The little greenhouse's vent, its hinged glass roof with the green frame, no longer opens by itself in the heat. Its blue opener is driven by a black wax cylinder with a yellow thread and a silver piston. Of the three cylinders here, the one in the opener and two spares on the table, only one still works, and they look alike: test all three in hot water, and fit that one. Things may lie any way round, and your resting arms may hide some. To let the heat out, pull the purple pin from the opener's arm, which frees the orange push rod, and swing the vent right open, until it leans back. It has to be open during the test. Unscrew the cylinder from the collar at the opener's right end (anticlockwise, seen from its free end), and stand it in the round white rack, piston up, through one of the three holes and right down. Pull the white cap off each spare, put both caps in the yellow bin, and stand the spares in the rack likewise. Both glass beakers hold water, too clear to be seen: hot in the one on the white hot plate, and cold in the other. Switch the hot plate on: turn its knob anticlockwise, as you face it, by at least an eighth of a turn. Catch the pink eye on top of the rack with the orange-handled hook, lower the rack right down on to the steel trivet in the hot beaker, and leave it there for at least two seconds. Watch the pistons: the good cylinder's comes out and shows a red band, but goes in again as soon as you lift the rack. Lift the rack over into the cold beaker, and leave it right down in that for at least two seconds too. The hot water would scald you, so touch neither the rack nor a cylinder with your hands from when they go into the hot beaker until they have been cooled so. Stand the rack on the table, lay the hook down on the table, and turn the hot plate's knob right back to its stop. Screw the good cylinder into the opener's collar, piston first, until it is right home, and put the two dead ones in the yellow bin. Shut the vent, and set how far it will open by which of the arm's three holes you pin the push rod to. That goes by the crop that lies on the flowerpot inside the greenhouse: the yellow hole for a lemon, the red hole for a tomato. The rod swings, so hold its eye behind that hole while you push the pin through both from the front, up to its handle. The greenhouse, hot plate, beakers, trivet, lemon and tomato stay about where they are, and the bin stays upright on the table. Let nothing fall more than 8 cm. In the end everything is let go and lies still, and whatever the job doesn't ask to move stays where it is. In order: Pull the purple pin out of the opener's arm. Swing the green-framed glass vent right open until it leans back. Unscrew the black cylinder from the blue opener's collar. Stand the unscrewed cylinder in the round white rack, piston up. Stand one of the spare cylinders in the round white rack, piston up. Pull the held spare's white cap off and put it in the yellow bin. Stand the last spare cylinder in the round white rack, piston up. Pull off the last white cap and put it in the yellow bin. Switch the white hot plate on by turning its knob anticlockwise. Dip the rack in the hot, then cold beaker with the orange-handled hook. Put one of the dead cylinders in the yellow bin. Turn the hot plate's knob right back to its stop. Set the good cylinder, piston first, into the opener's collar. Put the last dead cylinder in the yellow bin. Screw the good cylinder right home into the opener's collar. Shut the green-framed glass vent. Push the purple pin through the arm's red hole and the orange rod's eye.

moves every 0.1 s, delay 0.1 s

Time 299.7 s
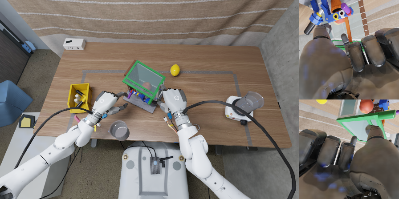C565 R509659332471578556479552417030e592654208 L467679334552574543504447585029e383624222

R472505495514492492500 L501499505488496486500
R469506494514492492500 L501497506489496486500e506511496
R467510492515492492500 L502496508489496485500e507513497
R465513491515492492500 L502495510490496485500
R464519491513492492500 L502495512491496486500
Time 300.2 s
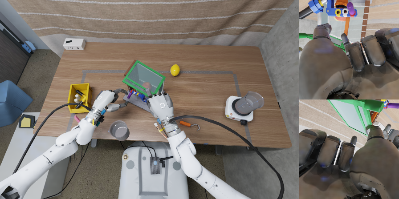C565 R495660330473563573499575434030e590654210 L468677337568566532487468594029e386628221

R465520492512493493500 L503494513491495486500
R476515495508495495500 L502496510494496490500
R477518496507495495500 L503496510495497491500
R474521497511494493500 L503496514493496488500
R478520497508495494500 L503496512495496491500
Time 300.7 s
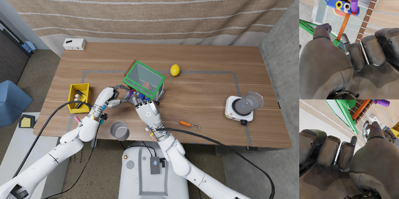C565 R482667327471551581515586452030e585657215 L469675342579554529475486596029e389633222

R481523502507495493500 L503498510497497493500
R480526507510494492500 L504498509497497493500
R483525507507495493500 L503499508497497494500
R488523512505496493500 L502500503498499497500
R491520516506496493500
